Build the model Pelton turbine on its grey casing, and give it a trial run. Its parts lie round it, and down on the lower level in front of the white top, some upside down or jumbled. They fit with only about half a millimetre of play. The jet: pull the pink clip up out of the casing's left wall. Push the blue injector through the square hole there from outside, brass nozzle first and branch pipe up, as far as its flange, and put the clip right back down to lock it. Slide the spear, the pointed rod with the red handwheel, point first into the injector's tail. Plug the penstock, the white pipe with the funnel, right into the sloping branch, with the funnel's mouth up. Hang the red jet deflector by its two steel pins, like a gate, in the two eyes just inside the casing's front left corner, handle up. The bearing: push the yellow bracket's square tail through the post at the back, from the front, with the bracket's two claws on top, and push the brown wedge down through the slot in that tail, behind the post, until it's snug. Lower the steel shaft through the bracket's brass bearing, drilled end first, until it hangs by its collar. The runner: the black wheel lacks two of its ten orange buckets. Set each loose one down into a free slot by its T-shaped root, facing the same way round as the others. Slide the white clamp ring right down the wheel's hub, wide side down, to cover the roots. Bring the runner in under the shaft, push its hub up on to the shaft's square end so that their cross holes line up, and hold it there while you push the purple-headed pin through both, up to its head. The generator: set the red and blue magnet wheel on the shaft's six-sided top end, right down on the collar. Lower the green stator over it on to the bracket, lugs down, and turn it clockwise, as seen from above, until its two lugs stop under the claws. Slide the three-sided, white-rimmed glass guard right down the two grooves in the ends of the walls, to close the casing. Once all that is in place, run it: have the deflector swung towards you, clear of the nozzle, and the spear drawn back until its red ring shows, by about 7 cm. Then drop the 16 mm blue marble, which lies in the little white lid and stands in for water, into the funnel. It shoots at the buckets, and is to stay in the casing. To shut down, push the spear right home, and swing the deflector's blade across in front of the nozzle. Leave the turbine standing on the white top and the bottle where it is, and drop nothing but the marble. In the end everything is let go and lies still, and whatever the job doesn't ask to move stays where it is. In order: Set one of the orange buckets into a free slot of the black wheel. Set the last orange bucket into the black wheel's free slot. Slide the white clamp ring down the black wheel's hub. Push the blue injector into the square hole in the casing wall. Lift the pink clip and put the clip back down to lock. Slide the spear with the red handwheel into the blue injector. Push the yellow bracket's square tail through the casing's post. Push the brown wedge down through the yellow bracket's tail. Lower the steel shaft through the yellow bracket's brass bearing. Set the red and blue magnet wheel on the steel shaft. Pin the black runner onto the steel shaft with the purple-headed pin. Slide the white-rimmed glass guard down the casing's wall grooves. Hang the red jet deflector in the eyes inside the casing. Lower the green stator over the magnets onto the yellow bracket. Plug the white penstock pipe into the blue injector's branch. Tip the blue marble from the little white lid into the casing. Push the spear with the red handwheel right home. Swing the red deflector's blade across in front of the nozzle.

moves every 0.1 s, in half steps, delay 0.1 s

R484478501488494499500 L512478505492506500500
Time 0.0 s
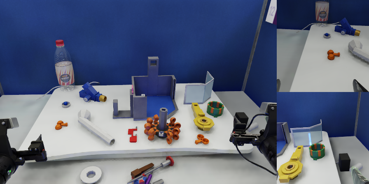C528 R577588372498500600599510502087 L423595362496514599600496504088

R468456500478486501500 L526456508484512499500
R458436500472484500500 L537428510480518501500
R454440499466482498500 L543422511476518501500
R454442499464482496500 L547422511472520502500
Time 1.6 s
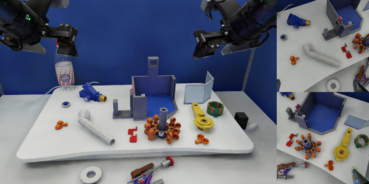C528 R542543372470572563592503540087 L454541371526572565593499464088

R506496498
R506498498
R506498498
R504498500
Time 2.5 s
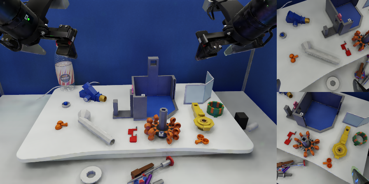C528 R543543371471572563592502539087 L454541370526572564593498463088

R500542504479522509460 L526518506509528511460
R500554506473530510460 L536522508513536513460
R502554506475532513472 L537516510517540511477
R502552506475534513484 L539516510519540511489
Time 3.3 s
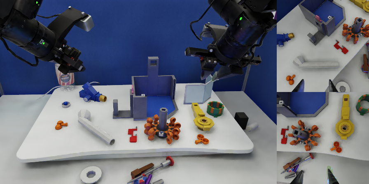C528 R543560373483585550598519502027 L465550373541569559570517431031

R502552506477538509500 L540516508523538511500
R500552504477538509500 L538516508523538509500
R500552504479538509500 L538514506525538510500
R500552504480538507500 L540512506525538510500
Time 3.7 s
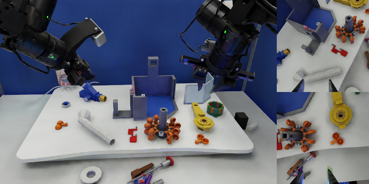C528 R543570375490591541595521476027 L472555374550566557551531420031

R500550506482538507500 L540514508527538510500
R500550506482538505500 L540516508527538510500
R500550506482540505500 L542516506527538510500
R500552506482540503500 L542516506528536508500
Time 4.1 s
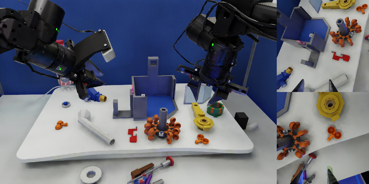C528 R543579376497595531585519451027 L479559375558562554529546416031

R500552504482540501500 L540516506528536508500
R500552504484540501500 L540516506530536508500
R502550504484540501500 L540516506530536508500
R502550504484542499500 L540516506530534506500
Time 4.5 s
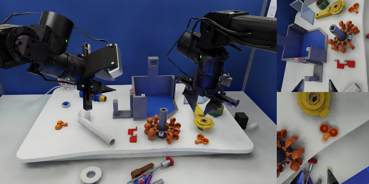C528 R543589377504598521570512430027 L486563376565557549508560420031

R502552502484542497500 L540516506530534506500
R502554502486538497500 L540514504532534506500
R504554502488536495500 L540514504534534506500
R504548500492522498500 L540516504534534504500
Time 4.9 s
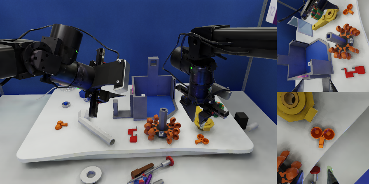C528 R543599379510599511550504414027 L492568377572553545489573432031

R506544498496512500500 L540516504534534504500
R504524498 L540516502534532504500
R502510498 L538514502534532502500
R500502496 L526506502522522499500
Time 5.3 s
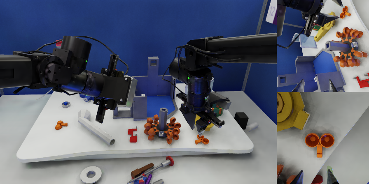C528 R544606379511599509544503410027 L499573378579547539473584453031

R502502494 L522504499520518499500
R502502494 L522506499522518501500
R502502494 L524510499520520501500
R502502494 L516504499514514499500
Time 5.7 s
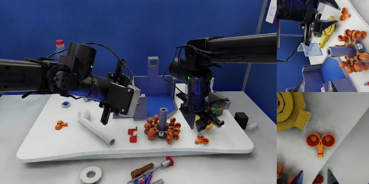C528 R544606379511599508544503410027 L502575378582544536468588465031

R502502496 L514502497512512499500
L514502499514512499500
L516506499514514501500
L518506497514514499500
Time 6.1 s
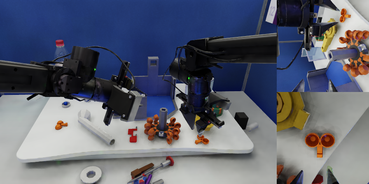C528 R544606379511599508543503410027 L505576379584542534465590474031

L518504497514512499500
L512498497510508499500
L506498496504506498500
L504498494
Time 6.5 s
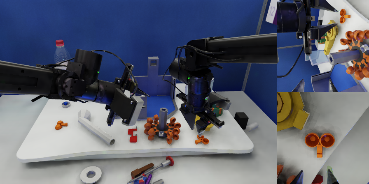C528 R544606379511599508543502410027 L507578379585541532464591481031

L502496496
L502496498
L502496496
L502496498
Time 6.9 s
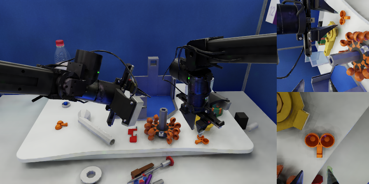C528 R544606379511599508543502410027 L507577379586540531464591482031

hold
hold
hold
R502516498
R506532496498500498500
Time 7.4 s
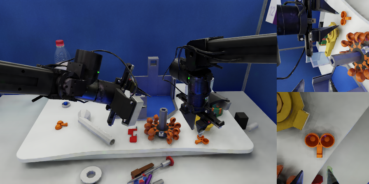C528 R544607379511599507543502410027 L507577379586540531464592482031

R504524502
R502520506
R502520506
R502518504
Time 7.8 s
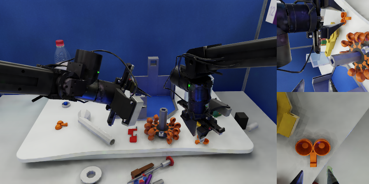C528 R546612378512599505543500410027 L507577379586540531464592482031

R500516506
R500514506
R500514506
R500508506
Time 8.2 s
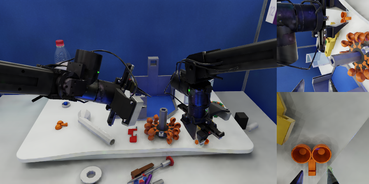C528 R546615378512599506543500410027 L507577379586540531464592482031

R500510504
R500512504
R500510504
R500504506
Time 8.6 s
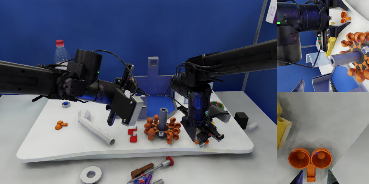C528 R546617378512599506543500410027 L507577379586540531464592482031

R500504506
R500504506
R500504506
R500504506
R500504506
R500504506
R500504506
R500502506502498500473
R500498506502498500473
R502498502500498500486
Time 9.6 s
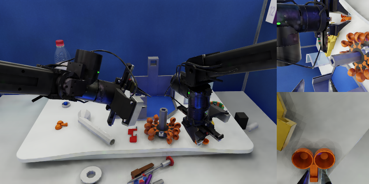C528 R546617379512599507543501410011 L507577379586540531464592482031

R502498500500500500492
R502498502500500500492
R502500502500500500492
R500500500
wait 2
R500472500
R500444500
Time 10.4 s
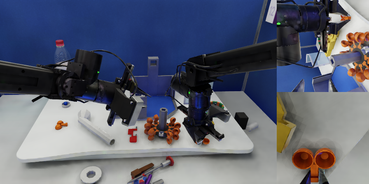C528 R546616379512599506543501410009 L507577379586540531464592482031

R494430500498486506492
R488430497495472510492
R486444497495464514492
R484456499495460516492
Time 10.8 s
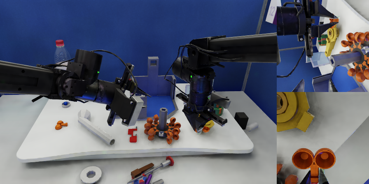C528 R544605380507600506552501415009 L507577379586540531464592482031

R484462501497460516492
R482466503501460516492
R482470501501460516492
R482468501503458516492
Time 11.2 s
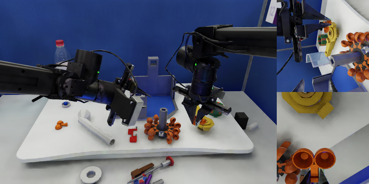C528 R542599380496600503571505430009 L507577379586540531464592482031

R480468501505458514492
R478470501505458514492
R478472501505460514492
R478474501505460514492
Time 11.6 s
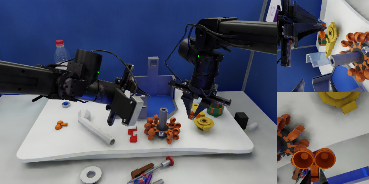C528 R538594380486599503586513450009 L507577379586540531464592482031

R476478499507460514492
R474482498507458514492
R472482498509458515492
R470480498509458515492
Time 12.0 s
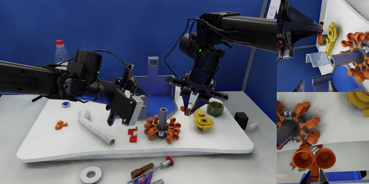C528 R535590380477597501594522473009 L507577379586540531464592482031

R468482496509458513492
R466484496509458513492
R466488494509458513492
R466488494509458513492
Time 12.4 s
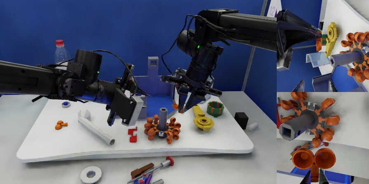C528 R530588379471596499596529499009 L507577379586540531464592482031

R464486494511458515492
R464486494511458515492
R474490496507474510492
R476490497508476508492
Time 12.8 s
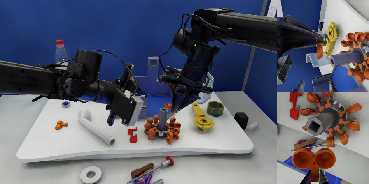C528 R525587378465594496591535523009 L507577379586540531464592482031

R476490499507476510492
R474490496507474510492
R480492497506484508492
R482490497506484508492
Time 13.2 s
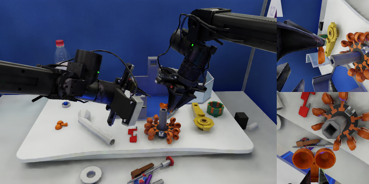C528 R522586377462593494586537536009 L507577379586540531464592482031

R480490499507482510492
R476488499507478510492
R476490499507478510492
R482492497504486508492
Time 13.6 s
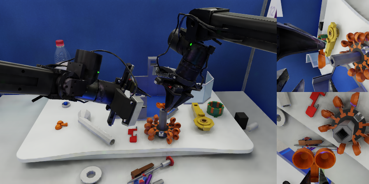C528 R520586377460591493580538546009 L507577379586540531464592482031

R488492499502494506492
R490492499
R492492498
R492494498
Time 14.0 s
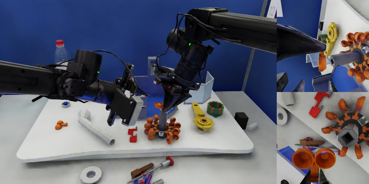C528 R519586377459591493578539549009 L507577379586540531464592482031

R492494498
R494494500
R496494502
R498496502
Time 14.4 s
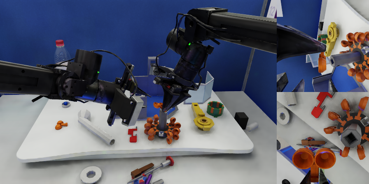C528 R518585376458590492577540550009 L507577379586540531464592482031

hold
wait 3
L510510503500498502494
L520516503500498502494
L520520507
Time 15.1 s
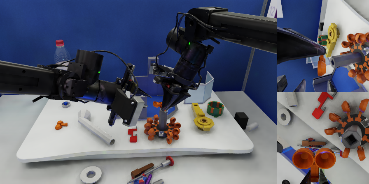C528 R518585377458590492577540550009 L509578378587540530464592483026

L515518511
L513512511
L513510509
L511506511
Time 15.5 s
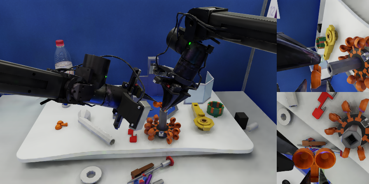C528 R518585377458590492577540550009 L512581379586540530463591482025

L511504511
L511504511
L511504511
L507502510
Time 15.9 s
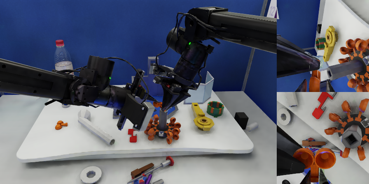C528 R518585377458590492577540550009 L514582379586540530463591482025

L504500508
L500500506
L500500506
L500502506
L500500506
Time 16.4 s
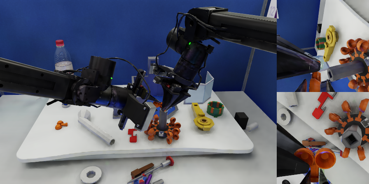C528 R518585377458590492577540550009 L514582380586540531463591482025

hold
hold
hold
hold
L500500500500500502475
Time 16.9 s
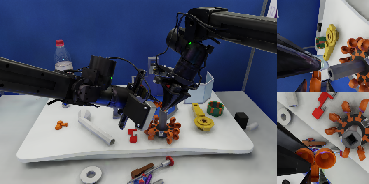C528 R518585377458590492577540550009 L514582381586540531464591482025

L500500500500500502475
L500500500500500500489
L500500500500500500490
L500500500500500500490
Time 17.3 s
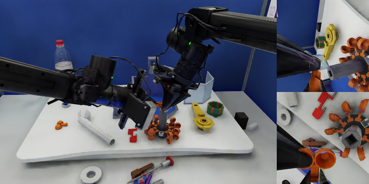C528 R518585377457590492577540550009 L514582381586541532463591481011

hold
R500500500500500500514
R500500500500500500512
R512478501500500500509
R522454503
R540456498506492508500 L500502500486492499490
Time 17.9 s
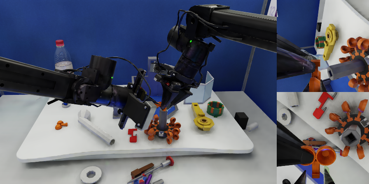C528 R519582377457590493576540550019 L514582381586541532463591481011

R551474489509482515500 L498504498474484500490
R551492485515478519500 L498506496464478500490
R541502484521476523500 L496506496462476500490
R537510490527476524500 L496504496462476498490
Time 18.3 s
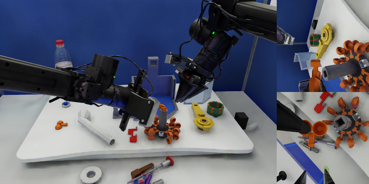C528 R529578375449586495568544559019 L514583381582546533466587464011

R534510494529476524500 L496504496464476498490
R532510494533478522500 L496504494464474498490
R533512492533482522500 L496502494464474500490
R532510494535484520500 L494502494464472500490
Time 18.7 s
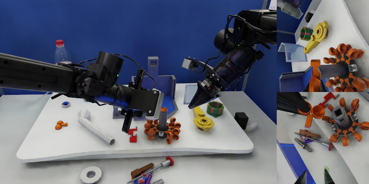C528 R538581372436577503552540575019 L514584381577554534475575438011

R532510494537484518500 L494504496466472498490
R530508494537486516500 L494508496466472498490
R532508494539488514500 L496504496466470498490
R532510494539490512500 L496506496466470500490
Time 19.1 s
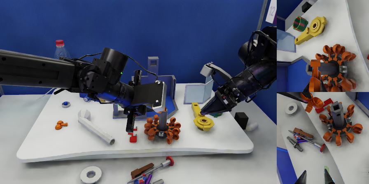C528 R544583370429569513544529585019 L513584381572560536487562423011

R530510494539492510500 L494510494466470500490
R528508496540494508500 L494512494468468500490
R528506496538494506500 L496510494468468500490
R516502499524496505500 L496508496470466500490
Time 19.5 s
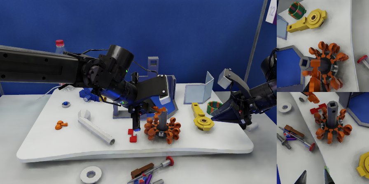C528 R551586369425559528540507591019 L513586380564567536505544410011

R502498500512496503500 L492510496470466500490
R498496502 L492510494472466500490
L494510494472464498490
L494508494472464498490
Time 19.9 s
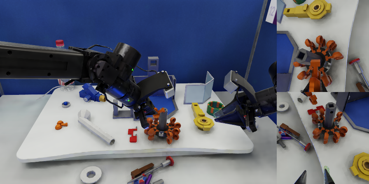C528 R552586369424558530539502592019 L512587380557573537525528407011

L494508496474464500490
L492510496476462501490
L492510494476462501490
L492508496478460501490
